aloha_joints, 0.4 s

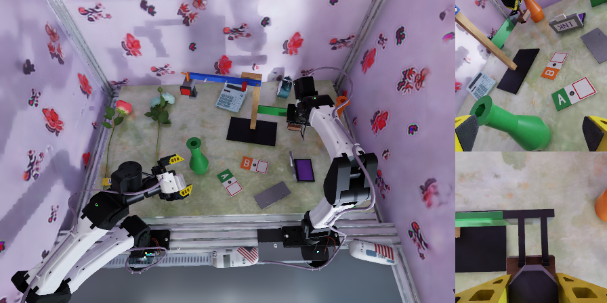R joints 7 92 81 -50 9 15, 400 -286 184, 50 -10 -86, -19 -98 0, 30. L joints -41 26 35 -31 16 41, 151 121 240, 51 -78 -37, -80 -27 -54, 79. Camera -188 -22 942, 51 1 -86, -2 -100 -2
[-0.722, 0.454, 0.617, -0.547, 0.271, 0.724, 0.85, 0.124, 1.602, 1.418, -0.869, 0.155, 0.270, 0.32]

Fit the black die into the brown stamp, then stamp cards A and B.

[-0.722, 0.454, 0.617, -0.547, 0.271, 0.724, 0.86, 0.115, 1.647, 1.466, -0.877, 0.158, 0.258, 0.20]
